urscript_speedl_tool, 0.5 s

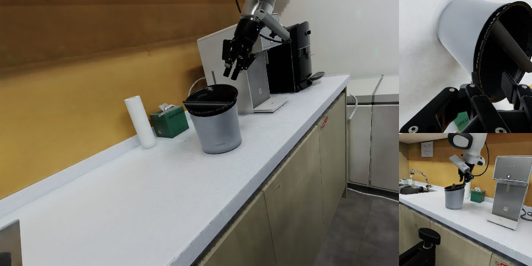R 88 72 680, -57 82 -9, -66 -52 -54, 36. Camera 291, -9 34 94, 97 25 0

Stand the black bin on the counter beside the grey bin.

speedl(in_tool([0.010, -0.006, 0.027, 0.00, 0.00, 0.00]), a=5)
rq_move(150)
